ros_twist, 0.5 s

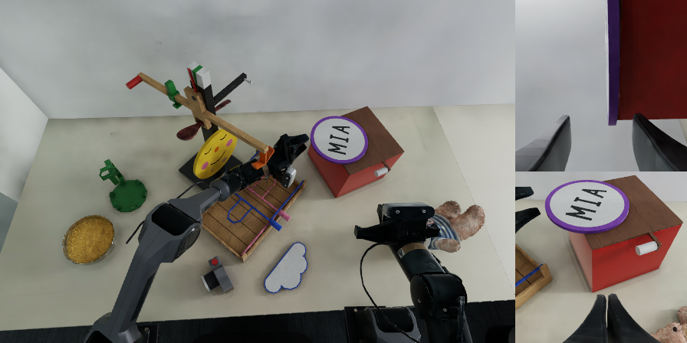R 220 -303 276, 84 -5 -55, -5 -100 2, 0. L 476 -175 177, 46 -89 2, 2 -1 -100, 40. Camera -3 4 895, 48 -5 -88, -7 -100 2

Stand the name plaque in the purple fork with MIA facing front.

right_twist: {linear: {x: 0.000, y: 0.000, z: 0.000}, angular: {x: 0.00, y: 0.00, z: 0.00}}
right_gripper: {position: 0.000}
left_twist: {linear: {x: -0.001, y: 0.002, z: -0.003}, angular: {x: 0.01, y: 0.00, z: -0.01}}
left_gripper: {position: 0.040}
